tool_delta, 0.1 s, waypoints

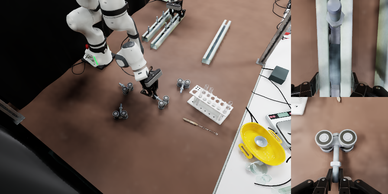R -2 846 611, 36 87 -32, -67 0 -74, 12. L 216 843 1431, 0 100 0, -85 0 53, 57. Camera 870, -5 81 58, 100 7 0

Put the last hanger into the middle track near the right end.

R500500500500500500488 L500500500501500500473
